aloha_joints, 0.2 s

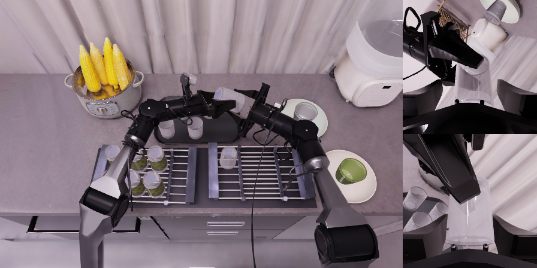R joints 5 100 -85 84 41 46, 479 -105 263, 66 73 -20, 64 -39 66, 58. L joints -22 127 -126 -79 53 45, 473 -77 278, 29 -95 -10, 78 29 -56, 85. Camera 10 -11 859, 51 1 -86, -1 -100 -1
[-0.382, 2.209, -2.194, -1.380, 0.925, 0.785, 0.99, 0.090, 1.740, -1.483, 1.467, 0.724, 0.798, 0.67]

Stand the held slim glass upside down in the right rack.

[-0.383, 2.211, -2.202, -1.372, 0.895, 0.783, 0.80, 0.090, 1.740, -1.483, 1.467, 0.724, 0.798, 0.50]
